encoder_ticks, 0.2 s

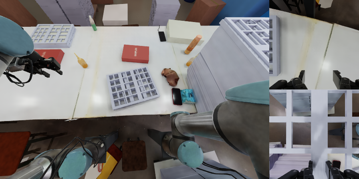R joints -7 -100 60 -50 -90 -96, 90 -627 1305, -1 0 -100, 2 100 0, 28. L joints 92 -96 97 -91 -90 -11, 441 428 1046, -1 0 -100, -23 97 1, 60. Camera 167 7 1436, 38 -5 -92, -6 -100 3
1968,916,2729,1474,1021,954,28,3095,958,3157,1012,1025,1917,60

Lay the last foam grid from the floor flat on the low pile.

1999,942,2675,1499,1021,981,0,3095,958,3157,1012,1025,1917,60
